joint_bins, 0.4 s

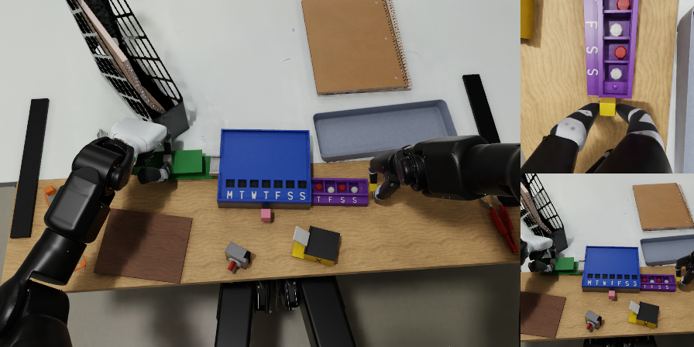R joints -99 -26 142 12 62 23 -1, 488 -169 26, -7 7 -99, 100 -1 -8, 15, tips 6 55 209, 13 87 202, -3 54 137, -25 64 135, -47 75 135. L joints -48 34 -29 18 47 3 -46, 547 228 42, 1 -42 -91, 100 0 1, 14, tips 9 59 193, 17 127 184, 25 88 133, 47 95 126, 69 106 120. Camera 119 51 891, 42 0 -91, -1 -100 0

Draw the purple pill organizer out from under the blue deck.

128 128 127 127 128 129 128 0 128 128 128 128 128 128 128 128 128 128 128 128 128 128 128 128 128 128 128 128 128 128 0 128 128 128 128 128 128 128 128 128 128 128 128 128 128 128
